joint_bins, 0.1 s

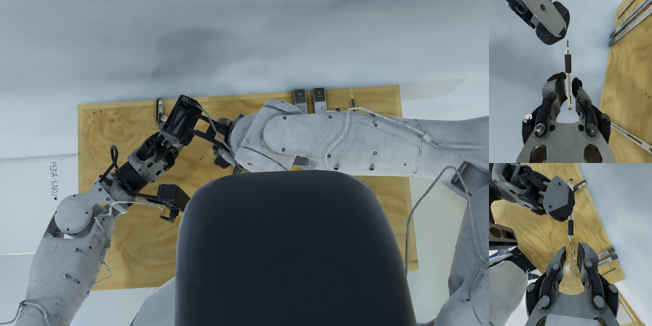R joints -17 -64 3 -110 -25 25 70, 339 40 192, 20 34 -92, 86 -50 0, 20. L joints 94 -65 -70 -84 139 16 43, 369 108 151, 61 -79 5, -26 -26 -93, 10. Camera 132 13 1259, 15 -1 -99, -7 -100 0

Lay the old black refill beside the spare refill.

127 127 127 130 128 128 127 41 128 128 128 128 128 128 128 0
